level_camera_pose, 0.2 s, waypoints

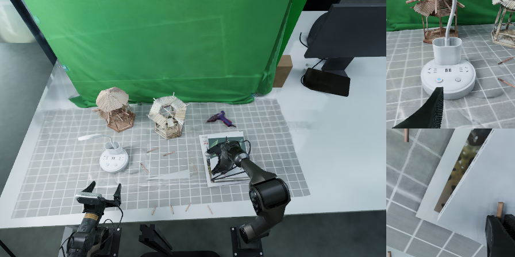R 158 970 384, 0 100 0, 83 0 56, 8. L -332 885 281, 8 28 96, 100 1 -9, 100. Camera 1025, 2 84 54, 100 -2 0
R540742346500600500583500556008 L417721320508528596600501491100

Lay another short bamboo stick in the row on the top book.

R540742346500600500583500556000
